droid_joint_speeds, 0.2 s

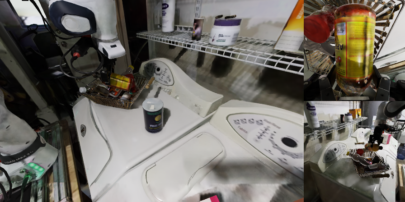R joints 11 -24 -16 -142 15 116 27, 407 29 174, -3 34 -94, -61 -75 -25, 70. Camera 277 -535 440, 43 67 -61, 82 -57 -4

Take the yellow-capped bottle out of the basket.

[0.02, 0.02, -0.02, 0.04, 0.02, -0.04, 0.00, 0.66]
